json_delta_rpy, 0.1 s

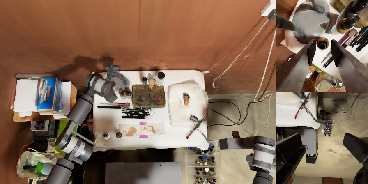R 298 -400 195, 3 4 -100, 3 -100 -3, 86. L 599 186 85, 14 -19 -97, -81 -59 0, 30. Camera 228 39 1322, 28 0 -96, 0 -100 0

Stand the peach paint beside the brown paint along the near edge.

{"left": {"position": {"x": 0.6, "y": 0.5, "z": 0.9}, "rotation": {"roll": 0.0, "pitch": 0.1, "yaw": -0.2}, "grip": 0.13}}
